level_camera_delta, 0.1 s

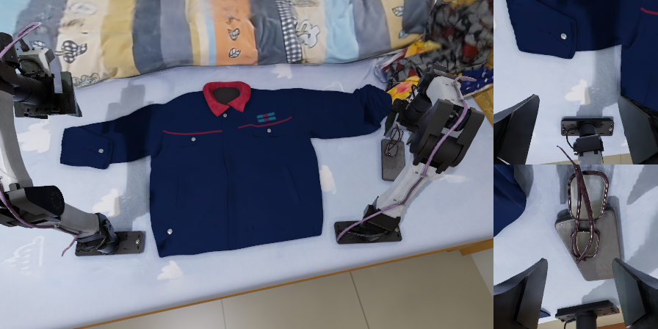R 509 882 539, 3 100 7, 89 1 -46, 72. L -487 645 467, -1 87 49, 100 -1 5, 87. Camera 964, 0 90 44, 100 0 0

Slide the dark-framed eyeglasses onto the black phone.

R500514494498499501495
